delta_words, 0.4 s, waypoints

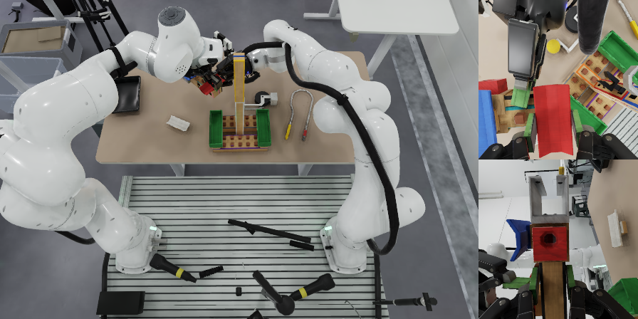R -115 855 717, -87 0 -50, 0 100 -1, 32. L -104 811 666, 20 96 18, 71 -2 -70, 44. Camera 1043, -1 91 41, 100 1 0

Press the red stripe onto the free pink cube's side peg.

R right 0 tipaway 0 close 31 L right 2 down 1 open 17
